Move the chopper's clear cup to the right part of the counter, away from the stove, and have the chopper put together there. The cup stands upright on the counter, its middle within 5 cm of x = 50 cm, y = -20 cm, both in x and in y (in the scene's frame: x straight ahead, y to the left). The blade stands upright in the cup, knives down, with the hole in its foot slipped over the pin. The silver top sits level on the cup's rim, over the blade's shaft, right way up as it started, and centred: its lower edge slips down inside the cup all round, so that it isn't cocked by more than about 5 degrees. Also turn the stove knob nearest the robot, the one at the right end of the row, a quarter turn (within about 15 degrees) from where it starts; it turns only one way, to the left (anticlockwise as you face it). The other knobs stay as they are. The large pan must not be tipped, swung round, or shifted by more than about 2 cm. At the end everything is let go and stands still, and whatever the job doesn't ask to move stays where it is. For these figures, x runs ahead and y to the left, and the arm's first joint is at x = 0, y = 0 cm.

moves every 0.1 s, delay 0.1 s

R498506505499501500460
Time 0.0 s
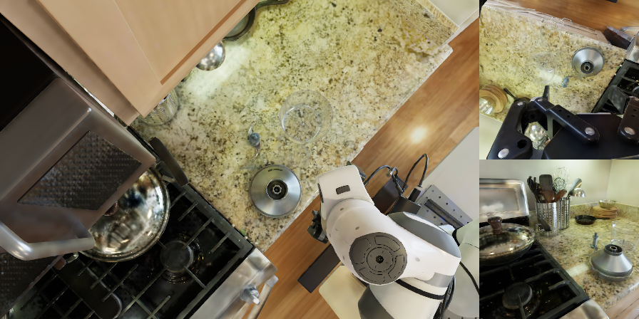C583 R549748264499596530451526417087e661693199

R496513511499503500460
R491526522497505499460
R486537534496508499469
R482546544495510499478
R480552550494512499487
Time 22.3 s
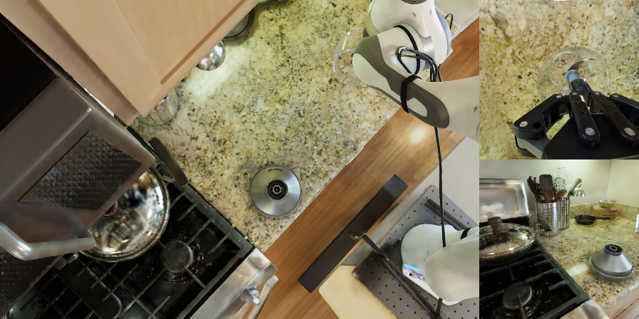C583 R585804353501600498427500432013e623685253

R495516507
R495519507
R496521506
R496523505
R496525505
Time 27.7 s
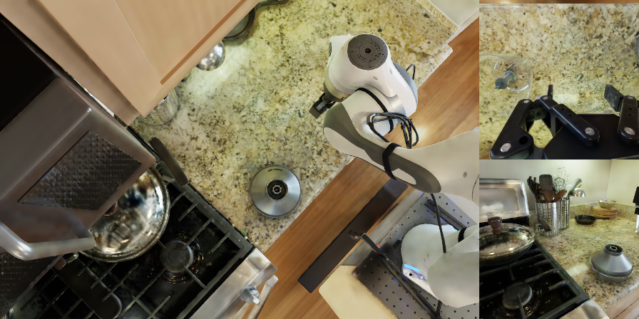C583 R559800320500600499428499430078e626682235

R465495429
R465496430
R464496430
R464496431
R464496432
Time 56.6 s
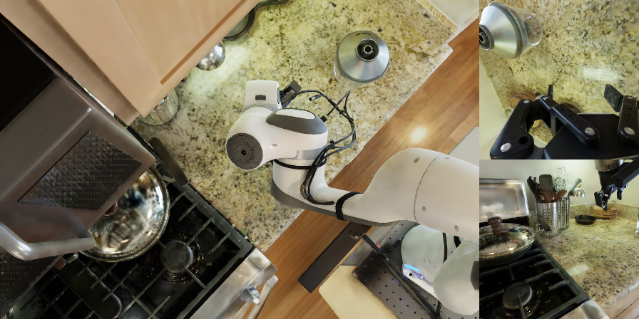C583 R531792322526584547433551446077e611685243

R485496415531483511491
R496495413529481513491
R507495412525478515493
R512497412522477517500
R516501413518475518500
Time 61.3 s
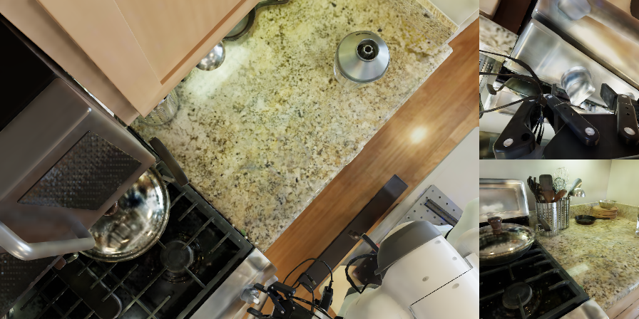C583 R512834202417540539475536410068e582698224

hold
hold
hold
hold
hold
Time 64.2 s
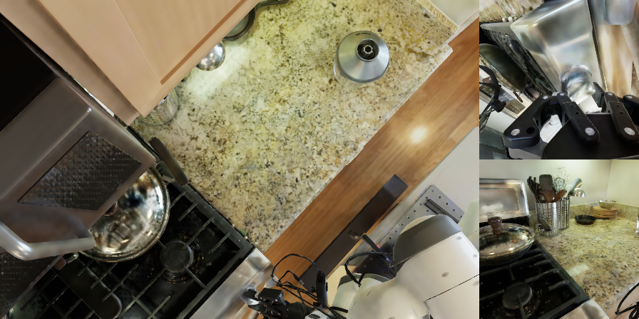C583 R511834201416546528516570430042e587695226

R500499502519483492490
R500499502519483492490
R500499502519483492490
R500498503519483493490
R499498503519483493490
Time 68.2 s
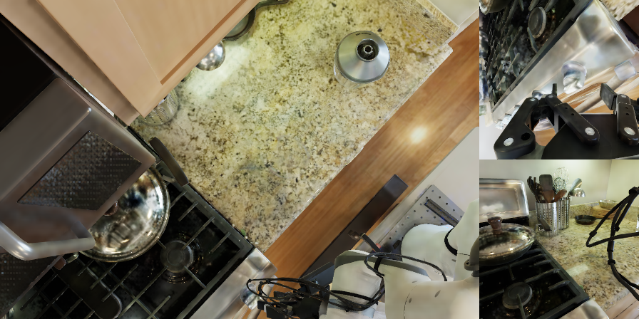C583 R521828201423563508563575520067e611684223

hold
hold
hold
hold
hold
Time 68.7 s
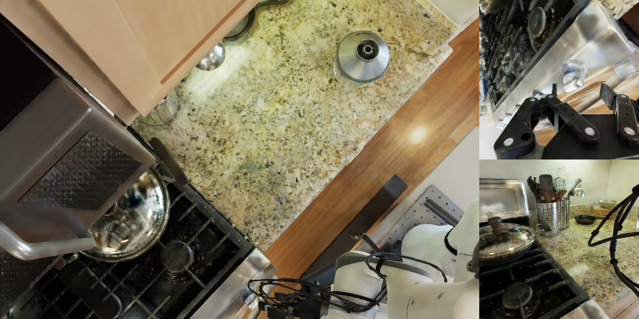C583 R522828201423563508563575519067e611684222

hold
hold
hold
hold
hold
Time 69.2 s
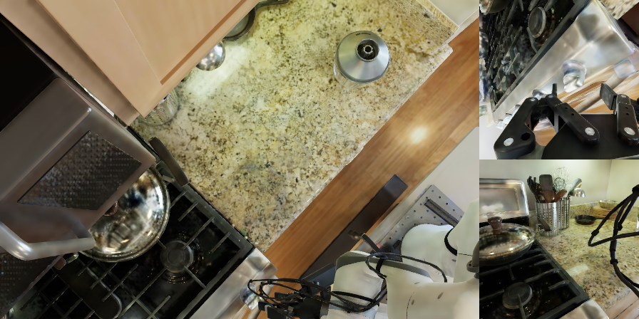C583 R522828201423563508563575519067e611684222

hold
hold
hold
hold
hold
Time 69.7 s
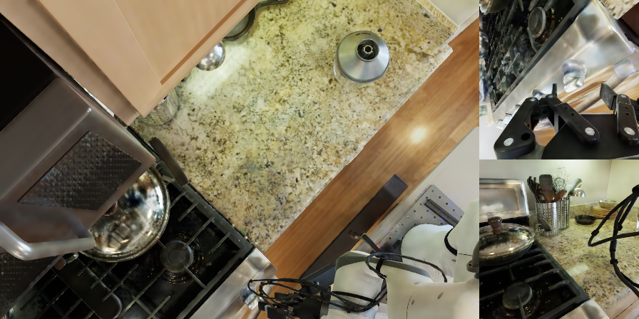C583 R522828201423563508563575519067e611684222

done
